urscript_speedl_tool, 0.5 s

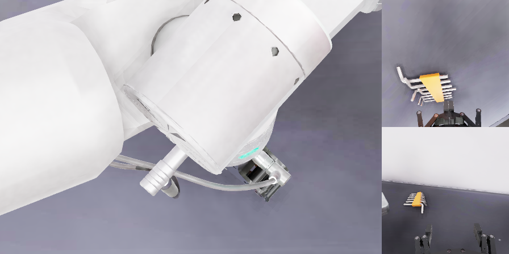R 221 560 157, -14 58 80, 99 1 17, 70. L -15 684 85, -2 100 -2, 74 0 -67, 0. Camera 718, -6 99 15, 100 6 0

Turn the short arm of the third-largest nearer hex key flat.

speedl(in_tool([0.000, 0.000, 0.000, 0.00, 0.00, 0.00]), a=5) # right
rq_move(0) # right
speedl(in_tool([-0.002, -0.074, 0.008, 0.00, -0.22, 0.26]), a=5) # left
rq_move(255) # left
